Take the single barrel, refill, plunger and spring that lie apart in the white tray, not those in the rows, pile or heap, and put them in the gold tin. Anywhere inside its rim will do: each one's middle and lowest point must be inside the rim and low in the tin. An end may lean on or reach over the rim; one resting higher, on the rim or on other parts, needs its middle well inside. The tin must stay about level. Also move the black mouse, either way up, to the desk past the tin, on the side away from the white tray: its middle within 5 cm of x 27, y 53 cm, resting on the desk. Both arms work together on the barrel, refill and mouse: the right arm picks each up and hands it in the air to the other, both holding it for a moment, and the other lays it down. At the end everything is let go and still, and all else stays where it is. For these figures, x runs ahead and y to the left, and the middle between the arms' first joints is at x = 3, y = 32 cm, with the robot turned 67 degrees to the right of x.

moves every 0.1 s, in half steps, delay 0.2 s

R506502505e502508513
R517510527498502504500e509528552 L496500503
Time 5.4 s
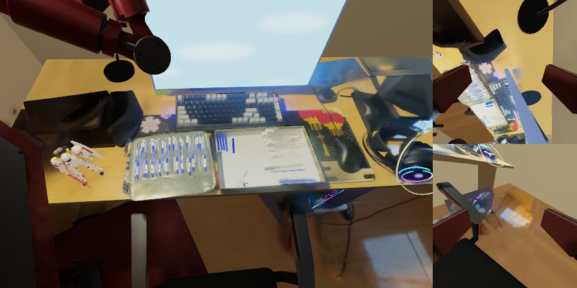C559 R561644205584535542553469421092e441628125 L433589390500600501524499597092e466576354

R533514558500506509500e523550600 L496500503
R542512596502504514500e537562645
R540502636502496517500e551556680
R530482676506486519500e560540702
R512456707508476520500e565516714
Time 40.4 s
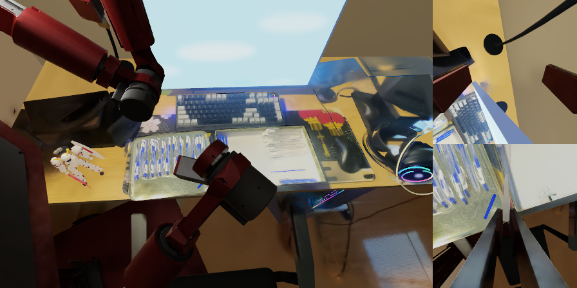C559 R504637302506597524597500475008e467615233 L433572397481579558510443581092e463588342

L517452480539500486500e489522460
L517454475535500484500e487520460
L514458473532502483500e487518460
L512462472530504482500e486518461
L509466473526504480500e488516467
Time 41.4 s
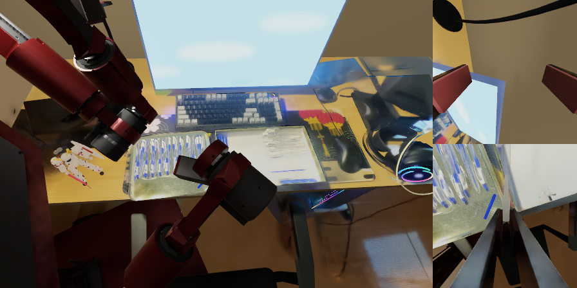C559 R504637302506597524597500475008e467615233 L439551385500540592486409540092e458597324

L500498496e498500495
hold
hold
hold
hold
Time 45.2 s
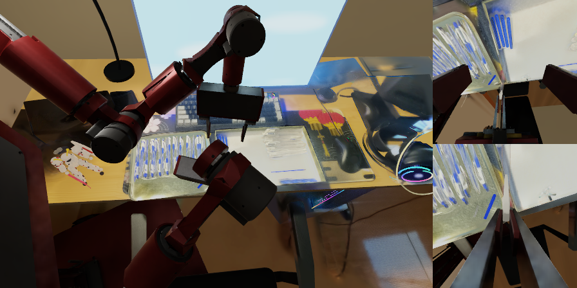C559 R504637302506597524597500475008e467615233 L511628329495595468599500485092e454598321

L490506463482510504500e499500497
L493504474487508502500e500500500
L496502487492504503500e500500500
L498500495e500500500
hold
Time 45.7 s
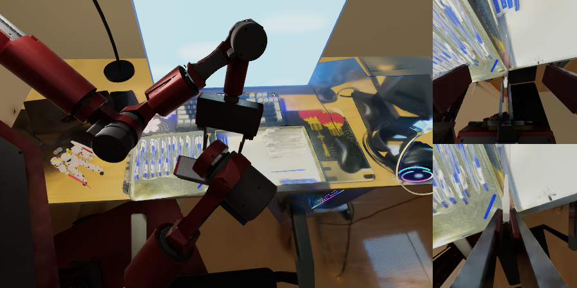C559 R504637302506597524597500475008e467615233 L509630320488589455597501477092e454598321

hold
hold
hold
L500506496500500500460
L499512493500500500460
L498512495500500500464
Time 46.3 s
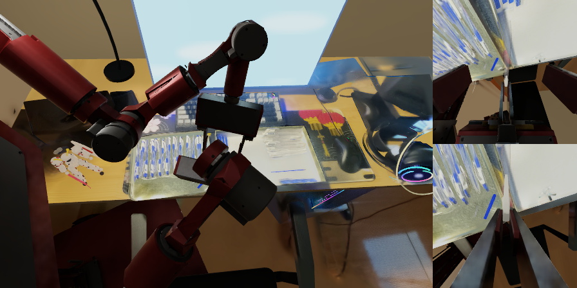C559 R504637302506597524597500475008e467615233 L509630320488588455597501477069e454598321

L498510495500500500477
L498510495500500500492
L498510495
L500508496
L500506496
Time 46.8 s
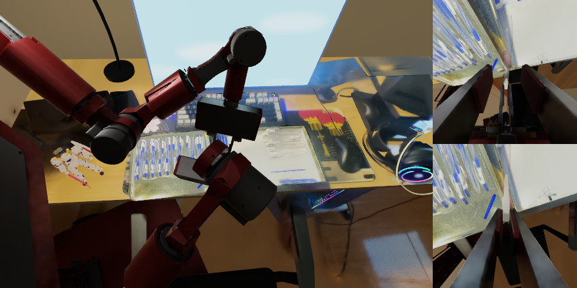C559 R504637302506597524597500475008e467615233 L508633319488588455597501477035e453599320

L499506497
L499506497
L500506496
L499506497
L499506497
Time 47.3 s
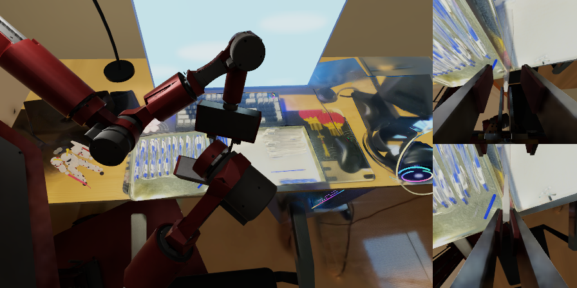C559 R504637302506597524597500475008e467615233 L508634318488588455597501477035e452600319

L499504497
L499504497
L499504497
L499504497
L501504498
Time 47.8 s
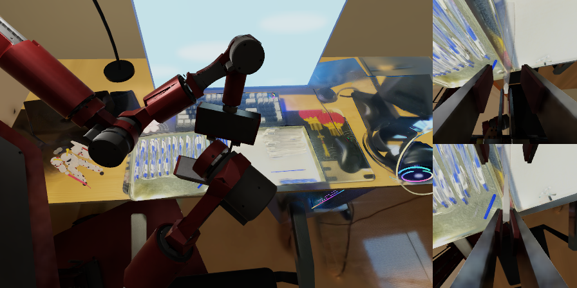C559 R504637302506597524597500475008e467615233 L508636317488588455597501477035e452601319

L501504498
L499504497
L499506497
L499504497
L499504497
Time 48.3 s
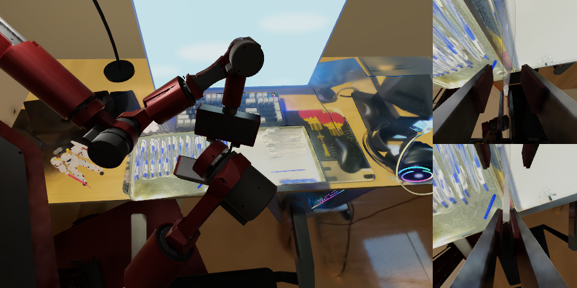C559 R504637302506597524597500475008e467615233 L508637317488588455597501477035e451601319

L501502498500500500466
L500500500498500499466
L500500500498500499490
L500500500500500500493
L500500500500500500493
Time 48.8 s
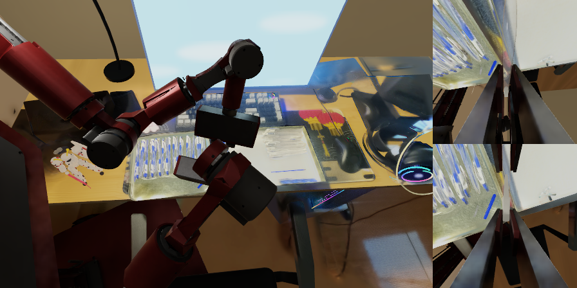C559 R504637302506597524597500476008e467615233 L508637316488588455597501477009e451602318

L500500500500500500493
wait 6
R501500498500500500523
R500500500500500500523
R502500501500500500508
hold
hold
hold
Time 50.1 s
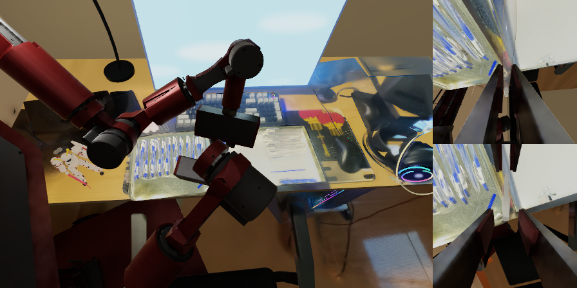C559 R504637302506597524597500476031e467615233 L508637316488588455597501477009e451602318

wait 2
R497492496
R497484492
R498482490
R499484493
R497482492
R497482492
R497482492500500500506
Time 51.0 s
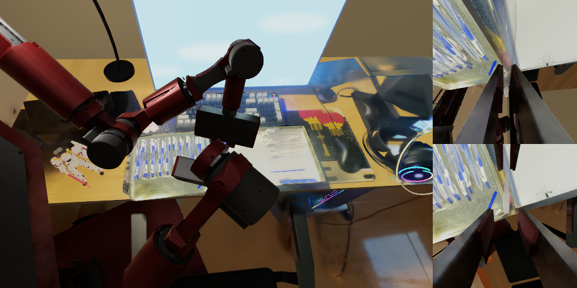C559 R503633299505597524597501476031e468615234 L508637316488588455597501477009e451602318

R498484490500500500506
R500490496
hold
hold
hold
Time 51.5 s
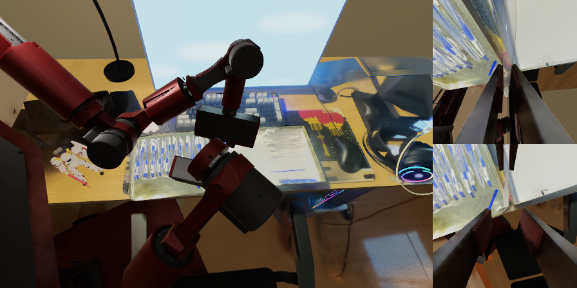C559 R503630298506597524597500476036e469614235 L508637316488588455597501477009e450602318

hold
L489502508501504498493e496504498
L463504524503510499493e488512494
L431506538503516499493e480520487
L406506546500518500493e471526483
L396506543499518502493e469526482
L405504532498514504493e473522483
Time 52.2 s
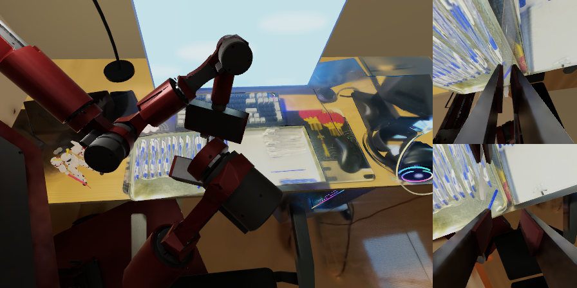C559 R503630298506597524597500476036e469614235 L495638324485589457594500466009e447605316

L439502513498508504493e481514488
L476502503e492506494
L496500500
hold
hold
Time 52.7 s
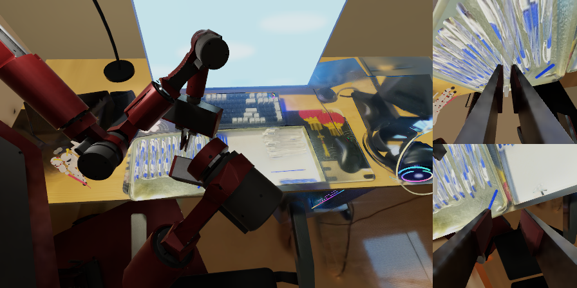C559 R503630298506597524597500476036e469614235 L481638328480588457591501460009e443608314

hold
R504502500498502499500e502500501
R520506506497510501500e511494506
R539510511496522503500e520490508
R556514518495532504500e531482514
R569518520495538504500e538476518
R578520520493544505500e544472519
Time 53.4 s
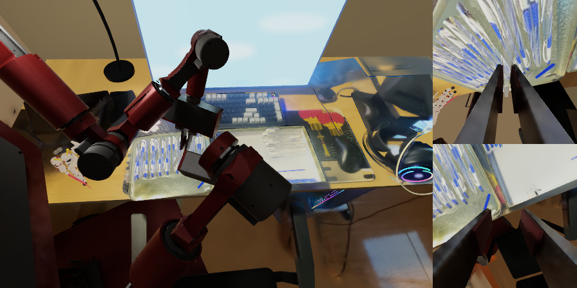C559 R510632300507598520592502461036e473611237 L481638328480588457591501459009e443608314

R586520522493548505500e552464522
R589518524494552503500e553458523
R587518523494554503500e555454524
R578516523494550503500e553450523
R574512523496550503500e552446522
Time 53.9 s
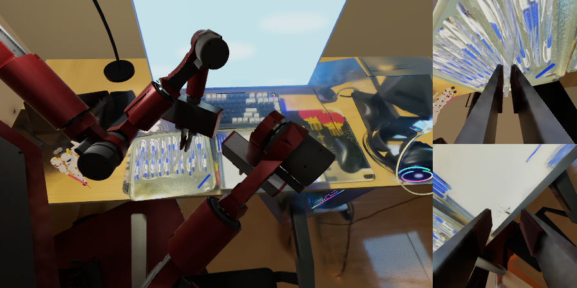C559 R533638306509599510564502423036e485602242 L481638328480588457591501459009e443608314

R565508522497548501500e549446519
R554506521497542501500e545446517
R545502521497538501500e542444515
R535500520500534500500e536448514
R527498518500528500500e528456510
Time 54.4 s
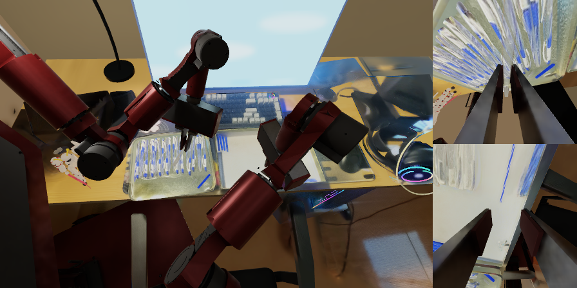C559 R549641312510599503526500403036e497589247 L481638328480588457591501459008e443608314

R517498515500522500500e523460508
R510496512500514500500e515472506
R505496507500508500500e510482503
R504498502e504494502
hold
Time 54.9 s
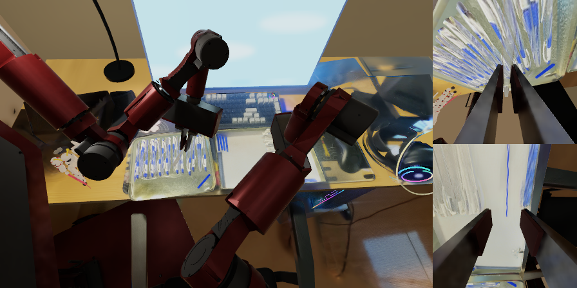C559 R553640315510599501508500400036e503580249 L481638328480588457591501459008e443608314

hold
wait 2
R502506501500500500495 L503504499500500500505
R503516499500500500495 L503510499
R504518497500500500489 L503510499
R502520496500500500489 L504510497
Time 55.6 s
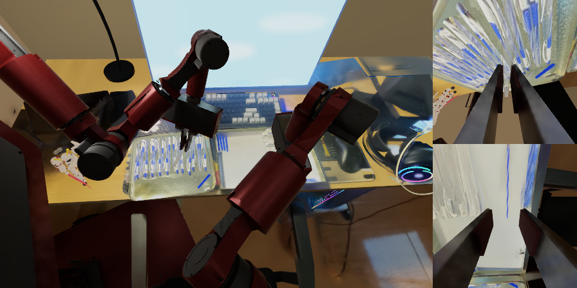C559 R554641315511599501508500400033e503579249 L482639328480588457591501460009e443609314

R503520499500500500489 L504510497
R503520499500500500492 L504510497
R501518498 L504510497
R501522498 L503510499
R500518500 L503510499
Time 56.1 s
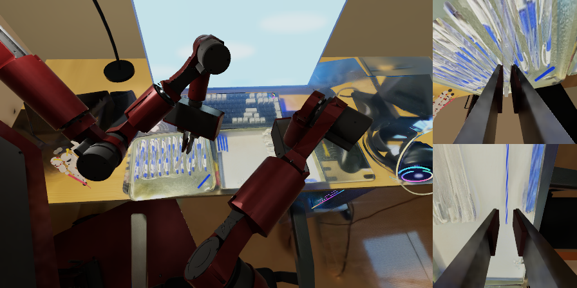C559 R554646315511599501508501400017e504581248 L483641327480588458591501459009e442609313

R500514500 L504510497
R500512500 L505510498
R500512500 L504510497
R500510500 L501506498e500494491
R501510498 Le503494490
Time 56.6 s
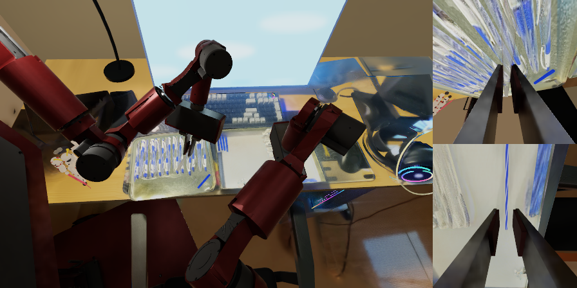C559 R554650315511599501508500400017e504582248 L484644326480588457591500459009e442609313

R500506500
hold
R500502500500500500495 L500500500500500500519
R500502500500500500495 L500500500500500500519
R500502500500500500495 L500500500500500500505
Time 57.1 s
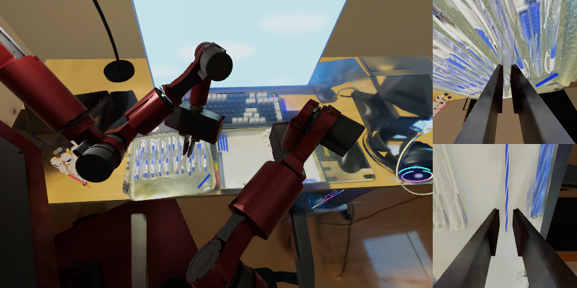C559 R555651315511599501508500400017e504582247 L483645327480588457592501460021e442609312

R500502500500500500505
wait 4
R500492500 L500492500
R500484500 L500482500
R500480500500502500505 L499480502
R500476500 L496480503
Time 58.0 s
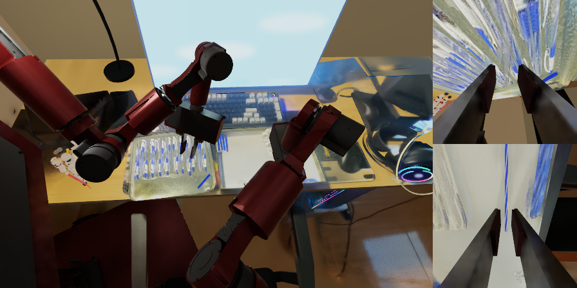C559 R554650315510599501507500400013e504582248 L483643326480588457591501459028e442609312

R500476500500500500505 L494480503500500500504
R500478500 L493480505
R500478500500500500505 L493480505500500500505
R499478502e491488509 L493480505
R500484500500500500505e492490507 L495488502
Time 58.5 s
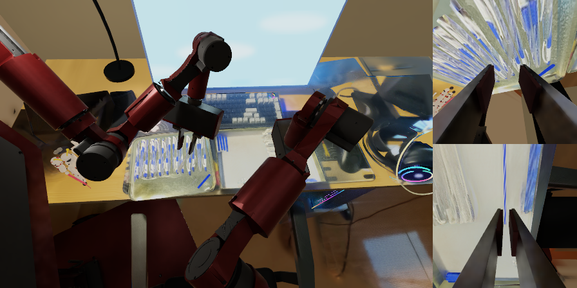C559 R554645314510599501507500400005e504580248 L481638327480588457591501459033e444607312

R497492501
R500496500500500500505
R499496502
R500494500500500500505
R500494500 Le503492490
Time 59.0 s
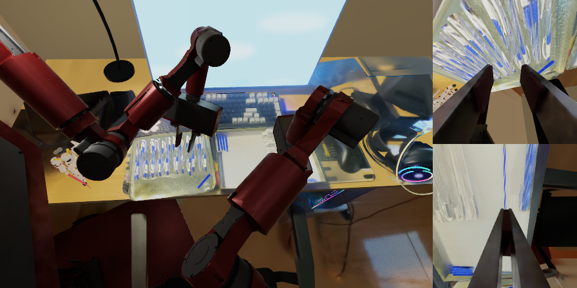C559 R555642315511599501507500400000e503579249 L481637328480588457591501459034e444607312

R500496500 Le504490488
R500496500
R500494500
R498496499
hold
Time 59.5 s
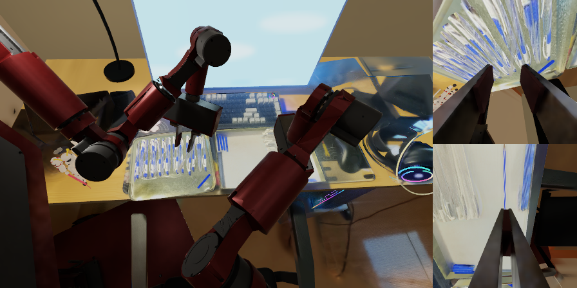C559 R555641314510599501507500400000e503579249 L481636328480588457591501459034e445606311

hold
hold
hold
R498500499500498500500e500502500
R496502495498492499500e494510499
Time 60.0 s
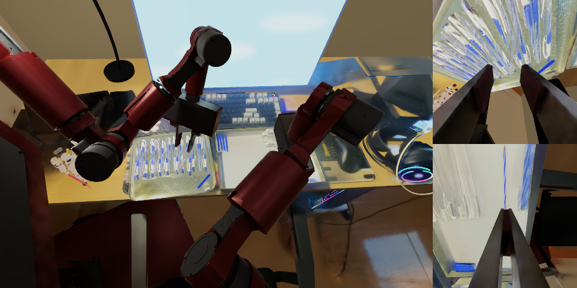C559 R555640314511599501507500400000e502579249 L481636328480588457591501459034e445606311

R488506489497484501500e488520498
R479508484496476503500e480532494
R471508483496472503500e472540492
R461508480497466501500e464548491
R449506480499458502500e459554488
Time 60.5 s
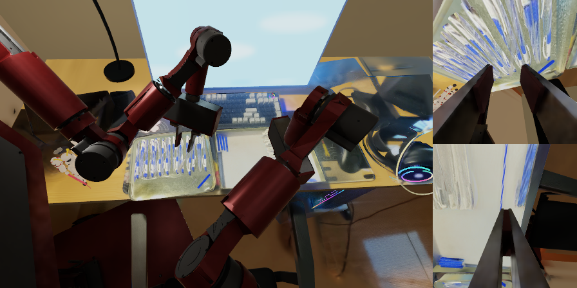C559 R551641311510600500524498403000e498585248 L481636328480588457591501459034e445606311

R438504481498454504500e458552485
R429500481499450502500e454552485
R422498482501446503500e450552483
R413496484501444503500e449548480
R411492485502446501500e449544480
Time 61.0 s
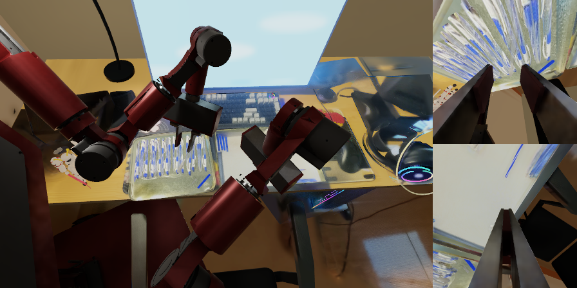C559 R534642306507600503564498424000e488598245 L481636328480588457591501459034e445606311

R409490484504446500500e449540480
R413488486504448500500e454536481
R420488485504456502500e461528484
R432490487504464502500e466522487
R448492491503472499500e474516489
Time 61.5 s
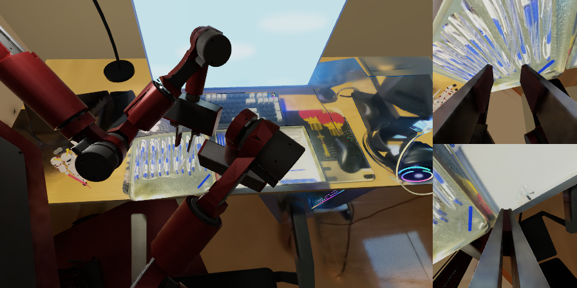C559 R511639302504600509593500462000e476607240 L481636328480588457591501459034e445606311

R469496495501482498500e485510494
R488498498500494500500e495504497
hold
hold
hold
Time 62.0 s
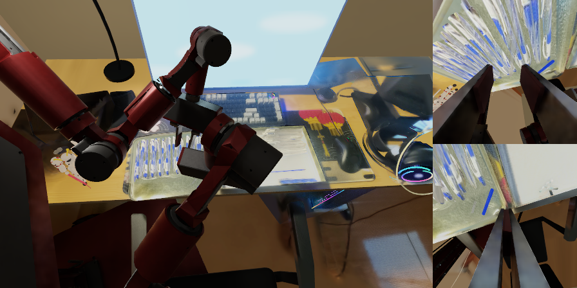C559 R504638301503599510597500475000e472610239 L481636328480588457591501459034e445606311

hold
R498500499500498500530
R500500500500498500530
R500500500500500500511
hold
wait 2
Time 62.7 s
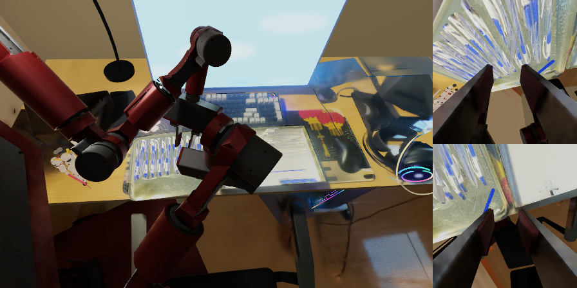C559 R504637301503599510597500476030e473610239 L481636328480588457591501459034e445606311

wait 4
R505502503500502500500e502500501
R520504506500512500500e510494503
R538508509497524501500e520488508
R557510512496532500500e530482511
R571510514496540498500e538476513
R579512516498548499500e544472516
R584512516498552499500e548466516
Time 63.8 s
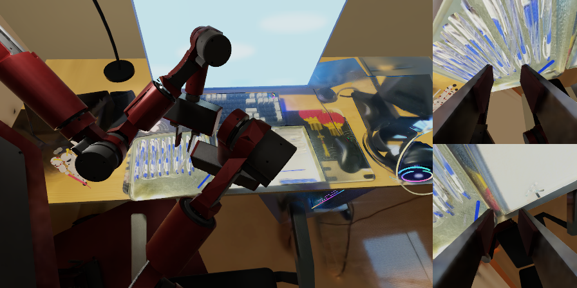C559 R515640304505600507588499453030e478606241 L481636328480588457591501459034e445606311

R588508517496554498500e552460518
R588506517498554499500e553454519
R579504516499552497500e550452517
R574500518499552497500e548450516
R564496520501548498500e545450514
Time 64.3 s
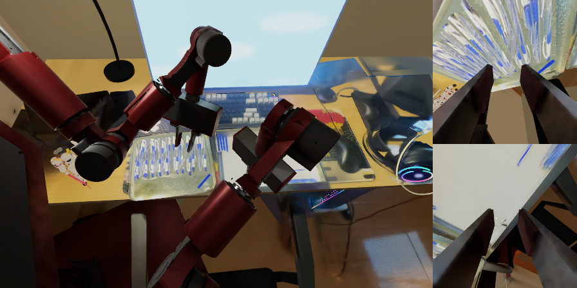C559 R538642308508600502553497415030e491595245 L481636328480588457591501459034e445606311

R558494519504544497500e542452510
R547492518504538497500e534456509
R536490517503532499500e530458507
R526490516503524499500e524464506
R519492512503518499500e516476504
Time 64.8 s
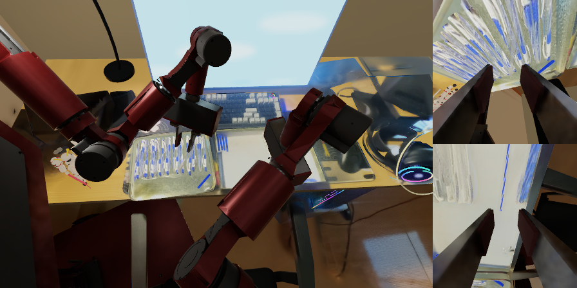C559 R552641313510600501516499401030e501584248 L481636328480588457591501459034e445606311

R510496507501510498500e508488502
R504498502e502498501
hold
hold
hold
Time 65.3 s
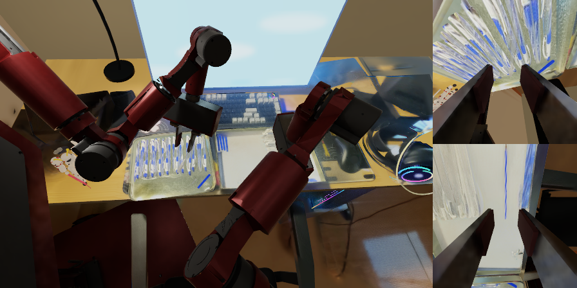C559 R554640315511599501508500400030e504579249 L481636328480588457591501459034e445606311

hold
R500508500500500500483
R500516500500500500483
R500512500500500500494
R500512500
R500516500
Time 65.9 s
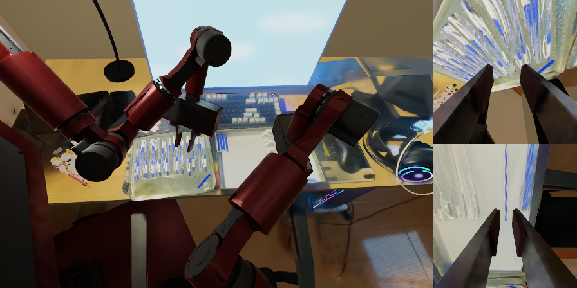C559 R554642315511599501508500400015e504580249 L481636328480588457591501459034e445606311

R500514500
R500512500
R500512500
R500512500
R500508500
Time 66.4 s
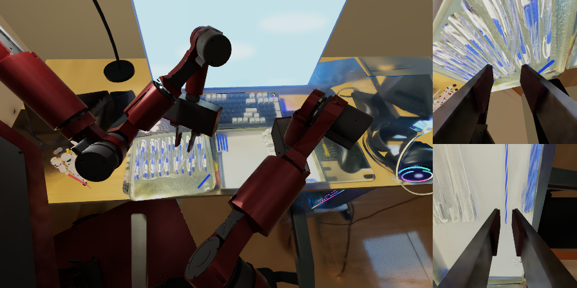C559 R554646315511599501508500400015e504580248 L481636328480588457591501459034e445606311

R500508500
R500508500
R500508500
R500508500
R500506500
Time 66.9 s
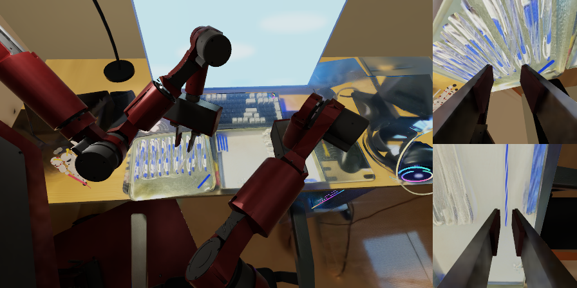C559 R554648315511599501508500400015e504581248 L481636328480588457591501459034e445606311

R500506500
R500506500
R501506498
R500504500
R500504500
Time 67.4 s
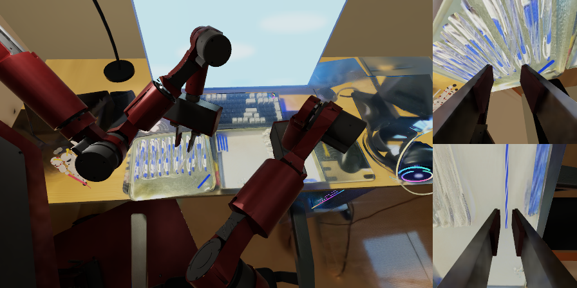C559 R554649315511599501508500400015e504581248 L481636328480588457591501459034e445606311

R500506500
R500506500
R500506500
R500506500
R500504500
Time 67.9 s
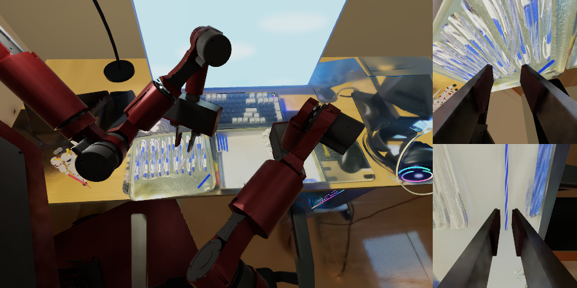C559 R554651315511599501508500400015e504581248 L481636328480588457591501459034e445606311

R500504500e491498504
R500506500e491498504
R497504501
hold
hold
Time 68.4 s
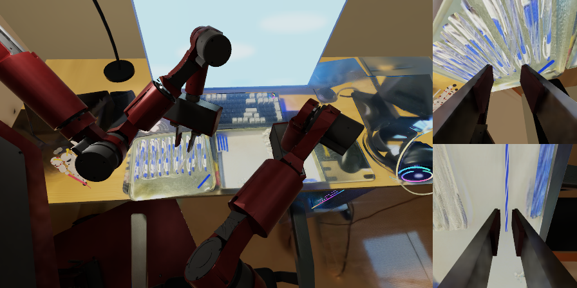C559 R555651315511599501508500400014e504581248 L481636328480588457591501459034e445606311

hold
R500502500500500500495
R500502500500500500495
R500502500500500500495
R499504497500500500493
R498498499500500500495
R500500500500500500496
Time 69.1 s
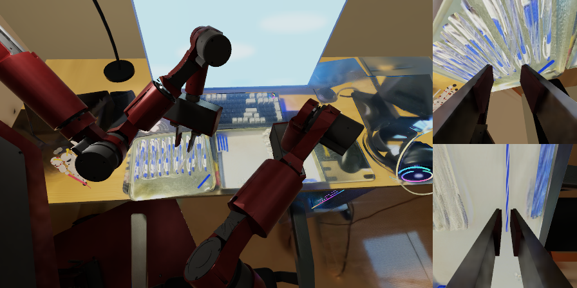C559 R555651315511599501507501400003e504581248 L481636328480588457591501459034e445606311

R500500500
hold
hold
hold
hold
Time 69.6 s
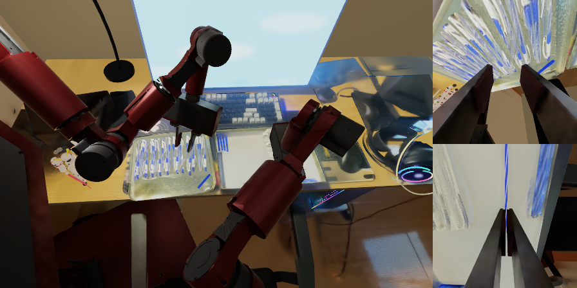C559 R555651315511599502507501400001e503581248 L481636328480588457591501459034e445606311

R500492500
R500482500
R500478500
R500478500
R500478500
R499480502
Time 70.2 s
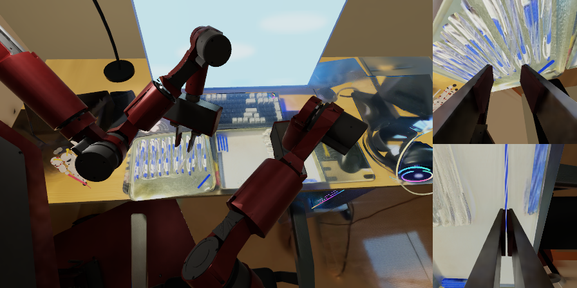C559 R554648315510599501507500400001e503581249 L481636328480588457591501459034e445606311

R501480503
R502478501
R500478500
R500478500
R500488500
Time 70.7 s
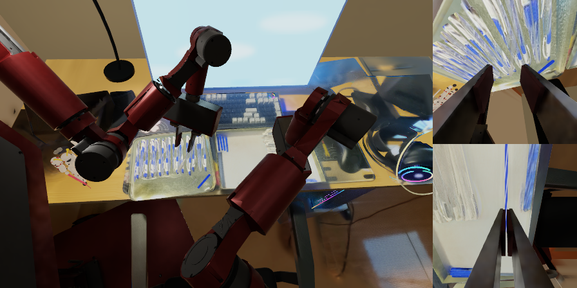C559 R554642315511599501507500400001e503579249 L481636328480588457591501459034e445606311

R499496502
hold
hold
R501500498500498500499e500500500
R496502495497492501499e496508498
R488504489497484501499e490520497
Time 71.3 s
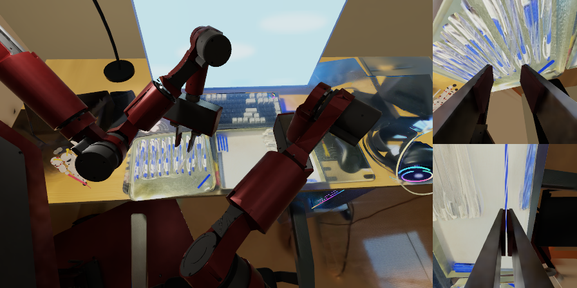C559 R555640315511599501508500400001e502580249 L481636328480588457591501459034e445606311

R481508484497478501499e479534493
R470510480496472503499e472542492
R461508480496464503499e467546490
R452506480499458502499e461550489
R441504479499454502500e455554486
